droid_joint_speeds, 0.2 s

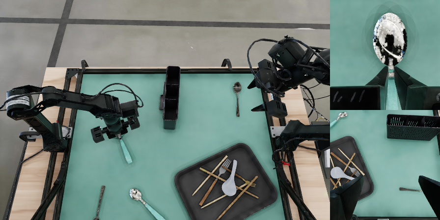R joints -39 60 79 -83 -20 -33, 78 -266 296, -1 53 -85, 100 0 -2, 80. L joints 16 94 46 -43 10 -97, 36 216 30, -16 -5 -99, 37 -93 -1, 8. Camera -298 21 1016, 42 0 -91, 0 -100 -1

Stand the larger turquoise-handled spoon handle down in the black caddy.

[0.00, 0.00, 0.00, 0.00, 0.00, 0.00, 0.00, -0.01, -0.14, 0.09, -0.21, 0.00, -0.01, 1.00]
